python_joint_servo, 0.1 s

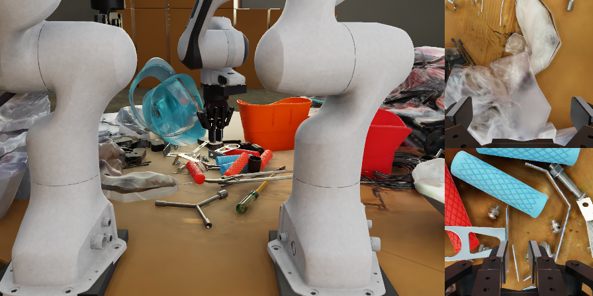R joints 17 24 3 -122 -1 145 111, 540 -22 82, -1 1 -100, -70 71 1, 19. L joints -1 -41 0 -153 0 113 45, 334 216 323, 2 1 -100, -100 2 -2, 85. Camera -678 -49 408, 96 1 -29, 1 -100 0
right.servo_j([0.302, 0.417, 0.048, -2.121, -0.017, 2.529, 1.934])
right.gripper.move(0.019)
left.servo_j([-0.010, -0.721, -0.001, -2.678, 0.007, 1.977, 0.788])
left.gripper.move(0.085)

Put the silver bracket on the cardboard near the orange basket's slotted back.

right.servo_j([0.297, 0.371, 0.033, -2.178, -0.026, 2.548, 1.940])
